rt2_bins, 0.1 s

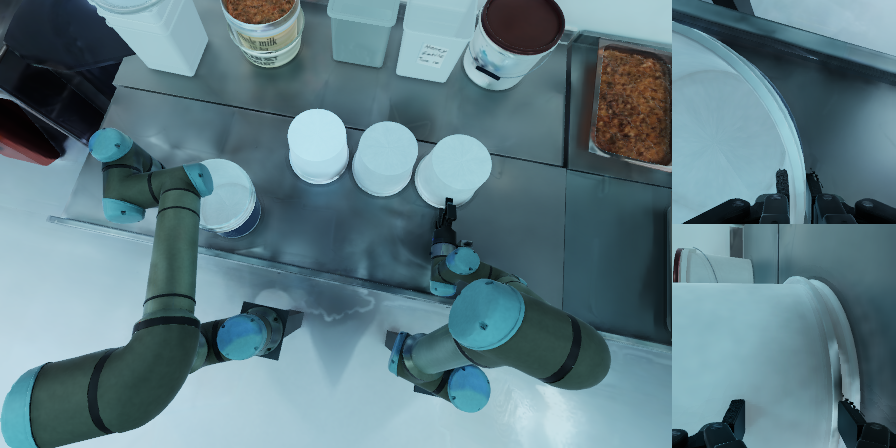R 545 -235 57, 97 0 -26, -26 0 -97, 66. L 355 606 201, -1 0 -100, -27 96 0, 13. Camera 136 73 1110, 24 5 -97, 20 -98 0

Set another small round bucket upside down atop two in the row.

0 122 129 133 127 132 128 62 128 128 149 128 128 128 255
